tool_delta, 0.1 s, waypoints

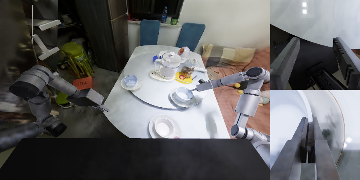R 408 523 430, -41 84 35, 88 26 40, 2. L -171 472 246, 47 88 1, 86 -45 -23, 36. Base. Head 0 50. Camera 622, 0 77 64, 100 0 0

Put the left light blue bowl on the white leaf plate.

R498501504500500500498 L500501501500500500501 B500500500
